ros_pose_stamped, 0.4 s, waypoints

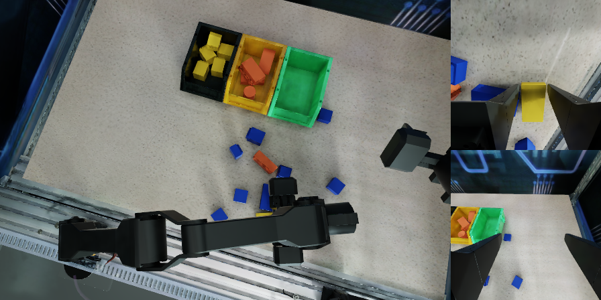R 352 -302 289, 75 3 -66, 2 -100 -2, 86. L 159 -133 27, 0 0 -100, -96 -29 0, 39. Camera 150 0 750, 19 5 -98, 26 -97 0
right_pose: {position: {x: 0.3518, y: -0.3017, z: 0.2886}, orientation: {x: -0.911, y: -0.007, z: -0.413, w: 0.013}}
right_gripper: {position: 0.0860}
left_pose: {position: {x: 0.1590, y: -0.1331, z: 0.0271}, orientation: {x: 0.804, y: -0.595, z: 0.002, w: 0.002}}
left_gripper: {position: 0.0394}

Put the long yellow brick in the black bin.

right_pose: {position: {x: 0.3516, y: -0.3018, z: 0.2887}, orientation: {x: -0.911, y: -0.007, z: -0.413, w: 0.013}}
left_pose: {position: {x: 0.1596, y: -0.1324, z: 0.0273}, orientation: {x: 0.805, y: -0.593, z: 0.000, w: 0.001}}
left_gripper: {position: 0.0211}
